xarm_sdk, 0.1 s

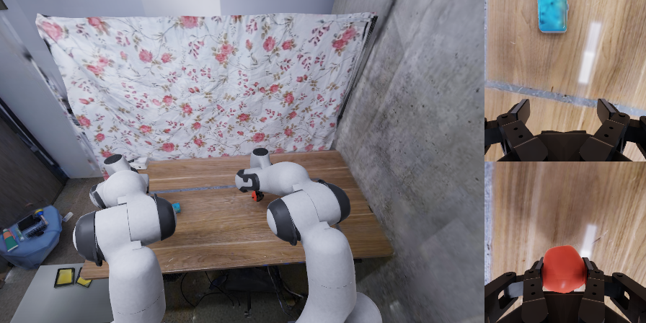R 628 -126 82, 0 1 -100, -98 -18 -1, 42. L 584 465 139, 1 0 -100, -98 -18 -1, 80. Camera -82 0 1076, 70 -5 -71, -8 -100 -1
right.set_servo_cartesian([628.5, -125.7, 82.4, -179.6, 0.7, -79.5])
right.set_gripper_position(420)
left.set_servo_cartesian([584.0, 465.1, 138.8, -179.7, -0.1, -79.5])
left.set_gripper_position(803)

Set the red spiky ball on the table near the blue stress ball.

right.set_servo_cartesian([623.2, -93.3, 82.7, -179.8, 0.4, -79.7])
right.set_gripper_position(19)
left.set_servo_cartesian([577.0, 488.8, 149.0, -179.9, 0.2, -79.6])
left.set_gripper_position(804)
